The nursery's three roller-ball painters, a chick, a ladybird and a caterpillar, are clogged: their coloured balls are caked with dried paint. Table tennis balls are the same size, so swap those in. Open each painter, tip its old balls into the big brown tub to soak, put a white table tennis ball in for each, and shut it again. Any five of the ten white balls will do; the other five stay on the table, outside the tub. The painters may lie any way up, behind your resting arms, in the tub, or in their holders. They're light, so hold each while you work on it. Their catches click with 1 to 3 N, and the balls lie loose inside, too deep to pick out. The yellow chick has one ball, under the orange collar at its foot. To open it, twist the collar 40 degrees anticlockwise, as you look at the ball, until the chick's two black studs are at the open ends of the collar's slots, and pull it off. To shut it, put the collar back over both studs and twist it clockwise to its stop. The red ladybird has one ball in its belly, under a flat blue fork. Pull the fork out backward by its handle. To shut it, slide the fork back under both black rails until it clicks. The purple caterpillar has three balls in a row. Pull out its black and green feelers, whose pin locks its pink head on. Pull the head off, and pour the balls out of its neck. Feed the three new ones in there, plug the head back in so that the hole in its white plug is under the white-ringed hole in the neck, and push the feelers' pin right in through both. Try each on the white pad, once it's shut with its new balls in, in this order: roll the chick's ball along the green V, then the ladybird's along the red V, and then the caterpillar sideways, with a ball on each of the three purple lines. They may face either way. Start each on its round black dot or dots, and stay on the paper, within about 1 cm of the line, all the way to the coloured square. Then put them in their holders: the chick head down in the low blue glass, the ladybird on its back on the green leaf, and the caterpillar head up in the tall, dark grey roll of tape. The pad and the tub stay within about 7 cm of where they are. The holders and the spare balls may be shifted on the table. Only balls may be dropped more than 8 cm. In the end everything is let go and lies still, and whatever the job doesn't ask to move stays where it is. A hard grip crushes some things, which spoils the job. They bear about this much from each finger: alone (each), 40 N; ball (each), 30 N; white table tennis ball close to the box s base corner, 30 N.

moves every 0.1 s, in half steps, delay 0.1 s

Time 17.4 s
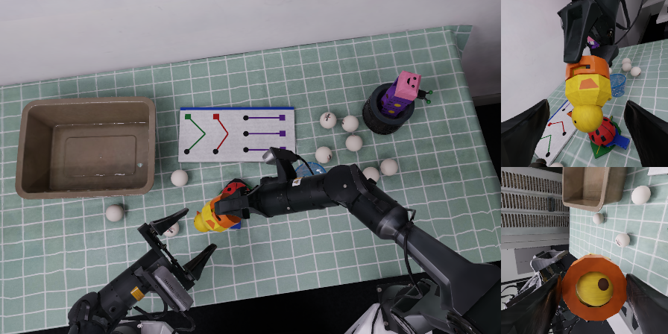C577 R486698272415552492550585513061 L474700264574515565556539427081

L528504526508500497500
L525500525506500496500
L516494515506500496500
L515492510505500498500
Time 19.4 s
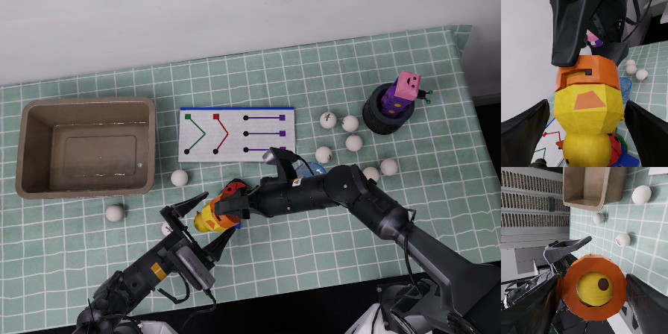C577 R486698272415551492550585513061 L481702271574513566557540428081

hold
hold
L500502500500500500490
L500502500500500500490
L500502500500500500481
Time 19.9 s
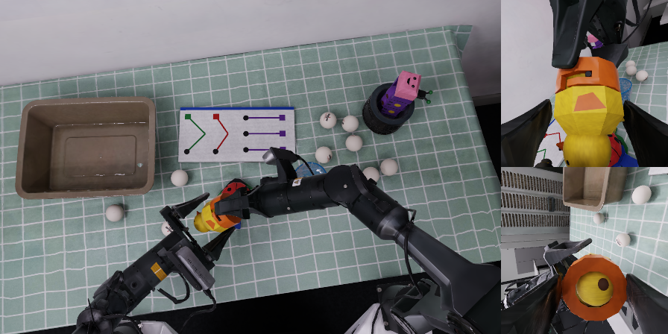C577 R486698272415551492550585513061 L482702271575513565556540428071

L499504502497500501481
L499504502497500501481
L500504500497500501481
L500504500497500501490
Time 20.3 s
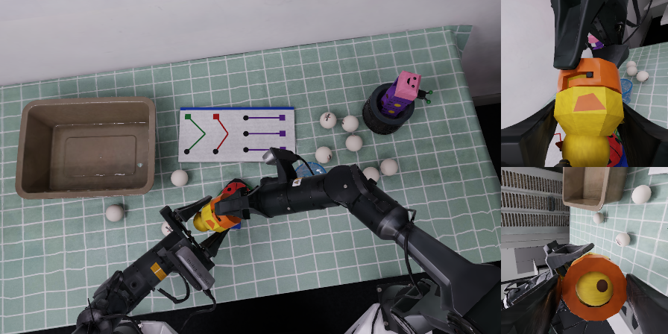C577 R486698272415552492550585514061 L481702271574513566557540428059

L500504500497500501490
R501500503509494504490 L500504500497500501490
R500500504517490507490
R499500502530480510490 L500504500
